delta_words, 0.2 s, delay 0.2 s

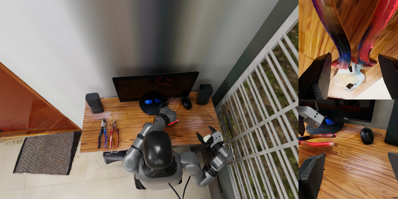R 309 947 289, -45 26 85, 89 2 46, 80. L 57 1046 361, -16 98 -10, 45 -1 -89, 57. Camera 1098, -1 89 46, 100 1 0

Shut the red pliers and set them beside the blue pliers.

R right 0 L left 3 up 17 away 2 ccw 1 close 40
